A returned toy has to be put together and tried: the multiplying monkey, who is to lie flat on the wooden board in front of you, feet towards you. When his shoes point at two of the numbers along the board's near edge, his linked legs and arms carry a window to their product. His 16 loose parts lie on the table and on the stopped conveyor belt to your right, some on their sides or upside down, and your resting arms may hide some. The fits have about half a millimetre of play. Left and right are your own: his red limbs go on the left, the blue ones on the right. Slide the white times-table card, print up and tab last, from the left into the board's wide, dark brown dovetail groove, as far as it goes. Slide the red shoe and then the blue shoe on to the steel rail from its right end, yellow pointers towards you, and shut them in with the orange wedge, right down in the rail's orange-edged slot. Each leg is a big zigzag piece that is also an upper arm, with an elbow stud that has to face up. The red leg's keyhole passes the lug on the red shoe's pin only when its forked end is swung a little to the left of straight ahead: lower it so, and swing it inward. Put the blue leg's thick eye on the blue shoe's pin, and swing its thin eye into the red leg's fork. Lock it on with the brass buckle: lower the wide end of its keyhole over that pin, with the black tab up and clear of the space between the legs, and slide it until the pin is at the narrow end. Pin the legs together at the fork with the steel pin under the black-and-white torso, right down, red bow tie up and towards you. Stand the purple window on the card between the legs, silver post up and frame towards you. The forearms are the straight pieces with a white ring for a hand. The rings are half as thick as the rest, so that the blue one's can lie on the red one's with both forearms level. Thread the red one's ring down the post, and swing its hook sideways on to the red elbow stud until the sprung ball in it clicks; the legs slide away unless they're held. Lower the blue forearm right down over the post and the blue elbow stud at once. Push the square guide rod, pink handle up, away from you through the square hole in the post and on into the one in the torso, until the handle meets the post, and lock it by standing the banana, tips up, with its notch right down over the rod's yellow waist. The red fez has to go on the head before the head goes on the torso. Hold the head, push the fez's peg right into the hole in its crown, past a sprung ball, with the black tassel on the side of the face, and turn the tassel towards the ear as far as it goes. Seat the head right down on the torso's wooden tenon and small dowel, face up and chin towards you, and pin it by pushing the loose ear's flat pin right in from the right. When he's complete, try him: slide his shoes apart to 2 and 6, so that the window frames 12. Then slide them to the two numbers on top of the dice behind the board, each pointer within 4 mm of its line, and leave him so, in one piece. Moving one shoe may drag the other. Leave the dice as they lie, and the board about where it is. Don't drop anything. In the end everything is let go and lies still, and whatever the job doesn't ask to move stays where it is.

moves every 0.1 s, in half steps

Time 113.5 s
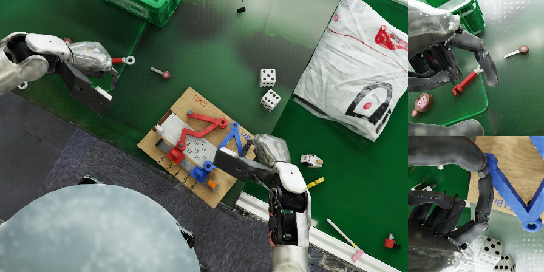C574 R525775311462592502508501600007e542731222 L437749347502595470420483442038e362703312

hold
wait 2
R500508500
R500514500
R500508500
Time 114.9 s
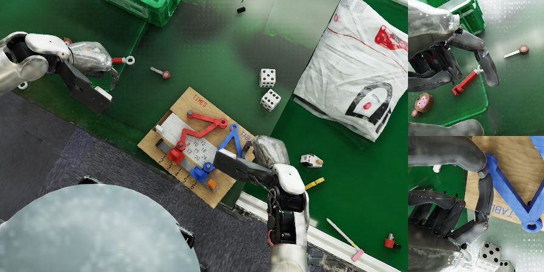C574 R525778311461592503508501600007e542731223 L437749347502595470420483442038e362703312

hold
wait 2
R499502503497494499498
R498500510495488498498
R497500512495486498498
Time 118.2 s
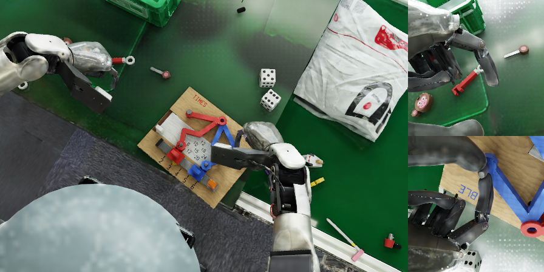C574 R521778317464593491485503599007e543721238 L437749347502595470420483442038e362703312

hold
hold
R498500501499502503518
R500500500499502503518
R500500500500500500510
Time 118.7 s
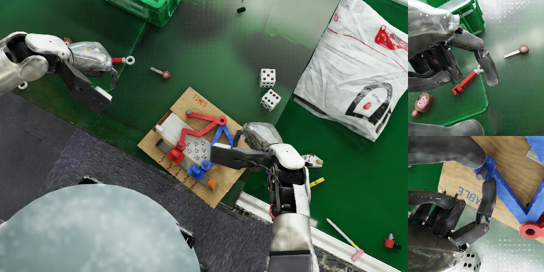C574 R521778317463593491485504599015e543721238 L437749347502595470420483442038e362703312

hold
hold
hold
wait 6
R504480500 L477504518501484502520
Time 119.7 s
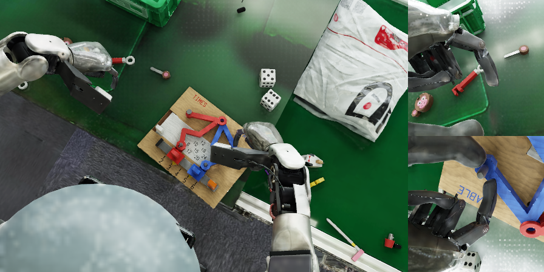C574 R521777317464593491485504599016e543721238 L437749348503595470422483440042e361703312

R508462503 L452508534504470503520
R504476500 L463506525504480503510
R522482481498502501523 L467506518502482504500
R537474462496504500523 L460506528503474501500
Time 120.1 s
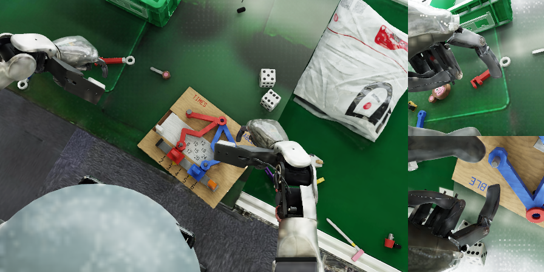C574 R524770316464593491486504599031e546723234 L429750354506596473433484427054e357702309

R539478466496506497511 L461506525504478503500
R539488461496506497500 L466508521504480503500
R544488454496506497500 L465506524503478501500
R553488448494506496500 L461506525504476503500
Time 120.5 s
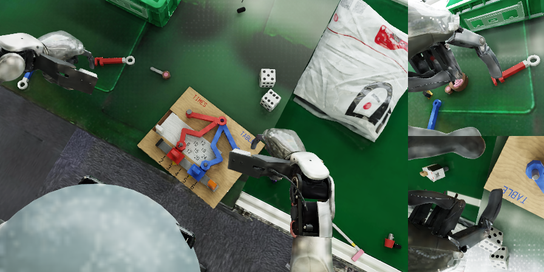C574 R533766308466594490490506599036e552726225 L421751359509597477446485417054e354701307

R532496465495504498500e528504466 L475504517501486502500
R533494466496504497500 L476504514501486502500
R543488455496504495500 L467506523503480501500
R553486448496508495500 L460506528504476503500
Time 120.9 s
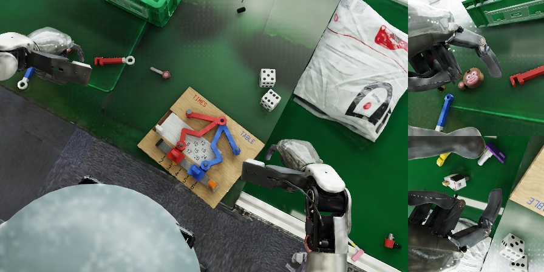C574 R542763301468594489494509599036e558727218 L415752363510597479458486410054e352700305

R532496465496504497500 L475504517501486502500
R532496465496504500500 L477504516503486501500
R541486456495504498500 L468506522503480501500
R553486448494506496500 L461508525504476503500
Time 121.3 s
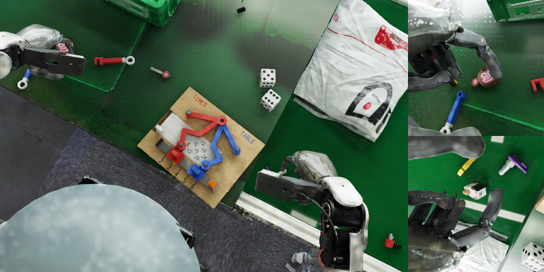C574 R550760293469594488497512599036e563727211 L409753368512598483470487405054e351700304

R531494467496504497500 L477504516503484501500
R531494467496504497500 L477504516501486502500
R539486457495506498500 L467506523504480503500
R553486448494508496500 L462506527504476503500
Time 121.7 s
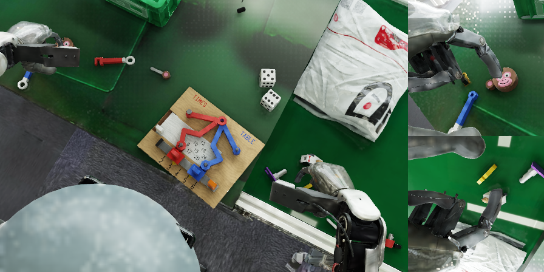C574 R558757285471595487502514599036e566726204 L403754372512598487484489402054e350700303

R532494465 L476506514501486502500
R530494466496504497500 L477506518502486499500
R538486455495504498500 L469510524503480501500
R550484447494506496500e537476453 L464512526504476503500e507520492
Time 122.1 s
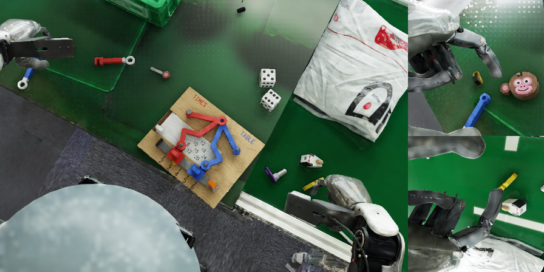C574 R566754278472595486505516599036e570724198 L396755377512599490497491400054e350701302

R533492466e528480466 L480508514502486499500e507518492
R515502484 L473516518502480499500
R498504496 L455522531504470503500
R496504497 L467518523504478503500
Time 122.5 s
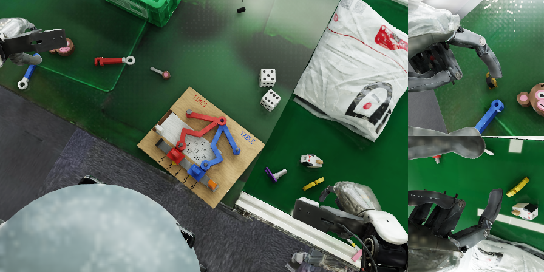C574 R569754275473595485507517598036e573722195 L389759381512599494513493401054e352705301

R496502497 L472520525503480501500
R496502497 L460528533504472500500
R496502497e513490494 L468522526504478500500
Re514488493 L474528524503480501500
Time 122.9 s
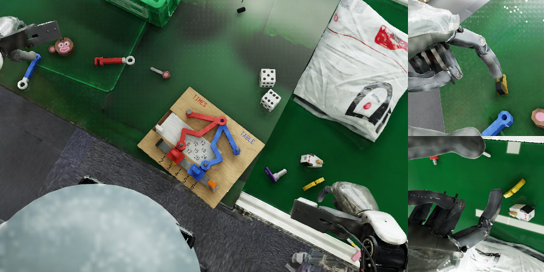C574 R568754275473595485506518598036e574722194 L381763387511599499529496404054e356708302

R506500499 L467538529504478503500
L470542526503478501500
L487522515502488499500
L492518511502490499500
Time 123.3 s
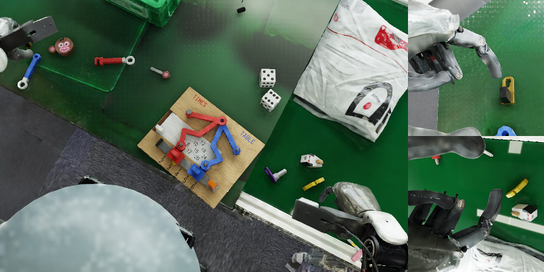C574 R569754275473595485506518598036e575721194 L375770391510599502541498409054e361711305

L487522515503490501500e530516508
L488524512503490501500e533516508
Re512490497 L494518512501490497500
Re513488496 L494514510502492499500
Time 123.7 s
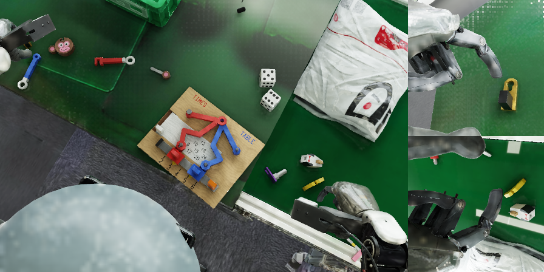C574 R568754275473595485506518598036e576720194 L372774393509600504548499412055e366713306

R504500498 L495508509
L498508505500498500500
L498508505500496500500
L501508506
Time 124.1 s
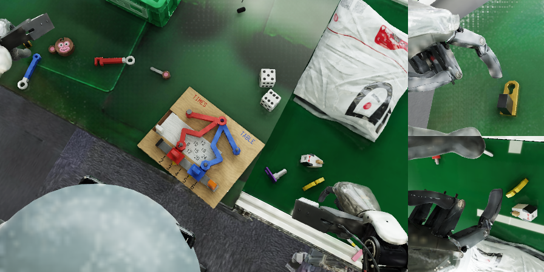C574 R569754275473595485506518598036e576720193 L371776394509600504550499414055e369713308

L499508507502496499500
L499506507
L502504504
L504500503
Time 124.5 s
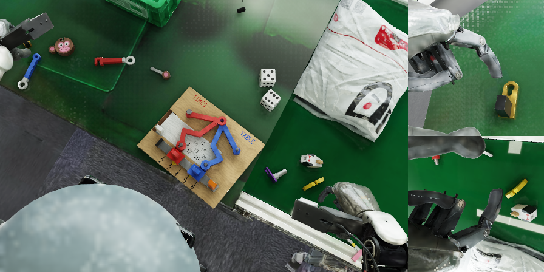C574 R568754275473595485506518598036e577719193 L370777395509599505552500415055e370713309

L503500501
L504500500
L504500500
hold
hold
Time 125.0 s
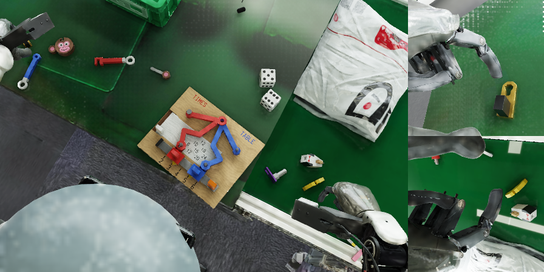C574 R568754275473595485506518598036e577719193 L370777395509599505552500414055e371713309

hold
L501512502500494500494
L502520504501488502494
L508520503500488500500
L508514503500492500500
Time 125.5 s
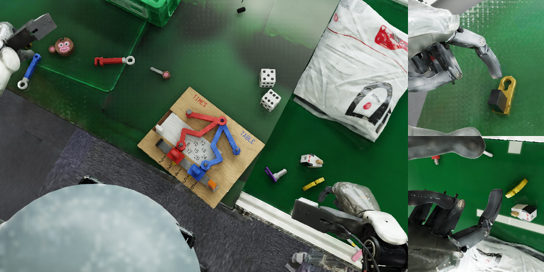C574 R568754275473595485506518598036e577719193 L371781395508600506558501418054e375713311

L504508503
L501506502
L501508502500498500500
L503508501
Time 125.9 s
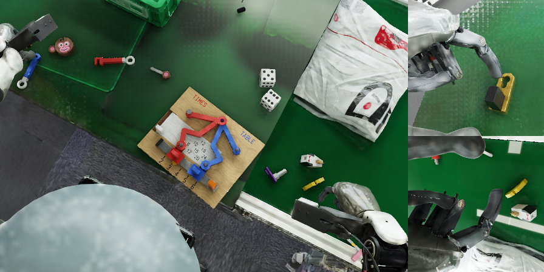C574 R568754275473595485506518598036e577719193 L370782395507600506559501419054e378713312

L505508502
L504512500
L505510497497500499460
L505510493497500499460
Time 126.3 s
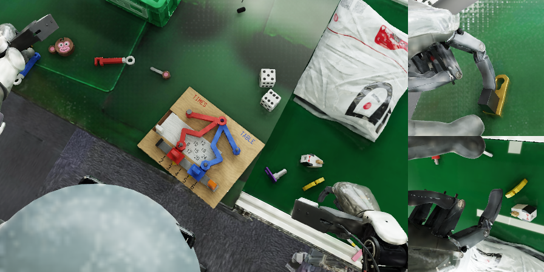C574 R568754275473595485506518598036e577719193 L371783396507600506559501419022e381712314

L501504497499500498477
L499502498499500498488
L499502498500498500488
L499502498498498501488
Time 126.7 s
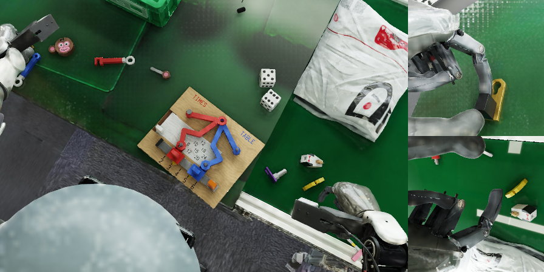C574 R568754275473595485506518598036e577719193 L371784396507600507559501420016e381712314

hold
hold
hold
hold
R479490508511502510500 L502478499
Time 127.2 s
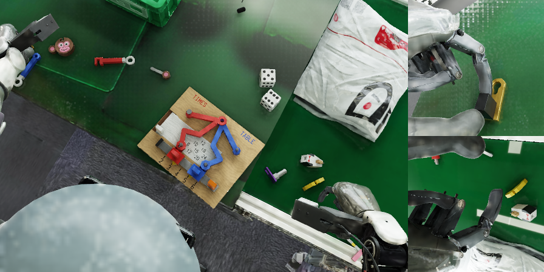C574 R568753275472595487507516599036e576720193 L371783396507600505560500420016e380712313

R459480516521504521500 L502452499
R448486512521504525500 L521450501505504493490
R452488510520504524500 L547464500506506486490
R462492505515502517500 L548478499505504487490
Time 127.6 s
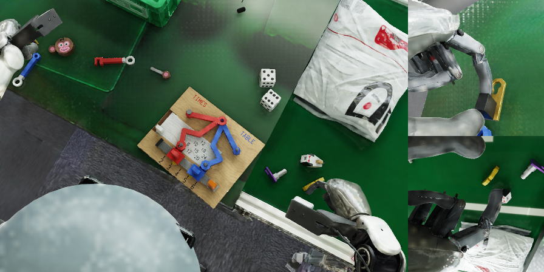C574 R560749278458591502508501600036e571724190 L378775395514599507557498418016e373715308

R465492506512502516500 L551484500504504485490
R464490508515504517500 L564490500503506483490
R461490510517504516500 L573490500504506480490
R475496503508502512500 L545492501503502488490e518516491
